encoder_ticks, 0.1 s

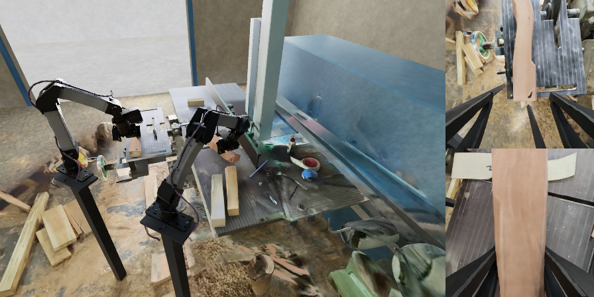R joints -8 138 109 -55 -28 -67, 490 -278 40, 17 46 -87, 88 -47 -8, 52. L joints -39 89 57 -51 -27 -79, 269 175 112, 37 29 -88, 66 -75 3, 85. Camera -468 -782 832, 72 38 -58, 47 -88 0
1955,3615,3288,1426,1725,1286,52,1609,3066,2700,1466,1738,1152,85

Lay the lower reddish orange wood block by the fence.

1918,3521,3198,1573,1750,1483,11,1656,2925,2637,1439,1739,1301,86
